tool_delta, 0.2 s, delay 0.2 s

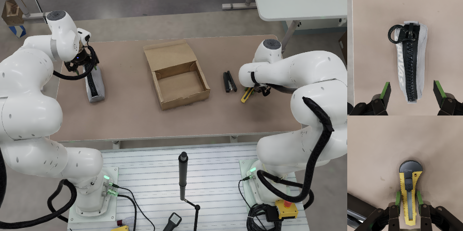R 369 1125 683, 0 100 -1, 80 0 -60, 27. L -430 1011 728, 1 100 0, 94 -1 33, 81. Camera 1138, -1 90 43, 100 2 0

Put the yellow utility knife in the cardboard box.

R500500492500500499473 L500500500
